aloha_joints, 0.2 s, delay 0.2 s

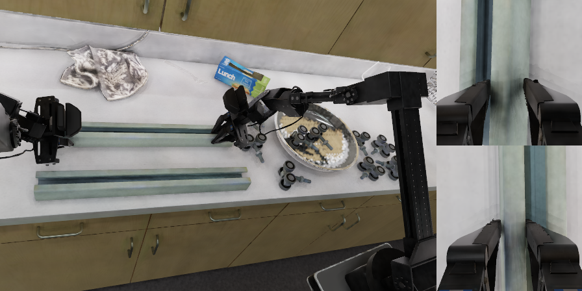R joints -2 56 -10 -135 -43 59, 526 -228 35, 20 47 -86, 98 -15 14, 20. L joints -3 62 -19 119 -38 -30, 584 156 33, 34 -55 -76, -87 11 -48, 29. Camera 29 193 710, 51 -46 -73, -37 -88 30
[-0.047, 1.077, -0.329, 2.075, -0.661, -0.519, 0.44, -0.043, 0.979, -0.169, -2.352, -0.750, 1.030, 0.31]

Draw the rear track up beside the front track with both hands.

[-0.033, 0.989, -0.185, 2.232, -0.739, -0.667, 0.33, -0.027, 0.906, -0.021, -2.390, -0.812, 1.124, 0.23]
